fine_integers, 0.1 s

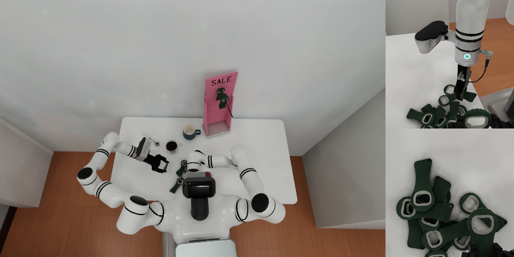R 227 16 84, 0 0 -100, -65 -76 1, 29. L 272 172 234, -18 -72 -67, -97 25 -1, 45. Camera -107 21 1411, 46 0 -89, -3 -100 -1
22728,1603,8394,29448,-10802,-52,2906,27209,17236,23422,14632,-19001,6604,4493

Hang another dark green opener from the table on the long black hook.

24522,659,13036,30933,-10738,401,0,27218,17230,23425,14646,-18993,6600,0
